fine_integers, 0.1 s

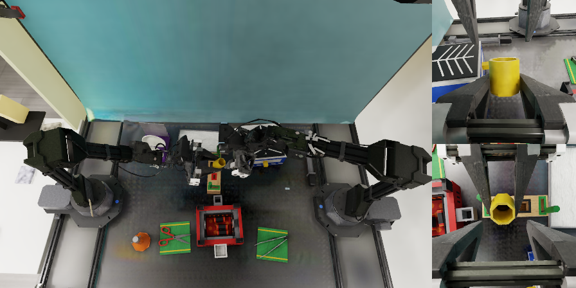R 104 -22 238, 0 53 -85, 100 0 -1, 49. L 102 8 193, 0 -98 -18, -100 0 -2, 29. Camera -232 8 1034, 44 1 -90, 4 -100 1
10446,-2208,23796,-19057,-18971,-5426,4935,10241,798,19303,13308,-13558,11366,2931

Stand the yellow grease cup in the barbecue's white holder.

10378,-2188,23884,-19044,-18956,-5460,4975,10175,875,19093,13371,-13522,11313,0
